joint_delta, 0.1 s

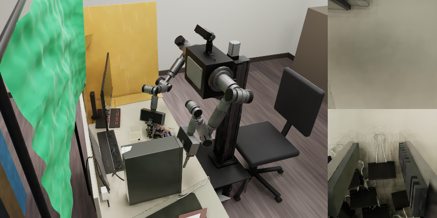R joints 138 -107 -124 -67 18 95 -5, 396 26 25, 23 25 -94, 74 -67 0, 27. L joints -107 -100 102 -141 18 143 1, 335 401 129, 27 1 -96, 2 -100 -1, 92. Camera 822 1475 1274, -28 -78 -56, -94 34 0

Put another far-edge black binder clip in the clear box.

R497500497508499491499499
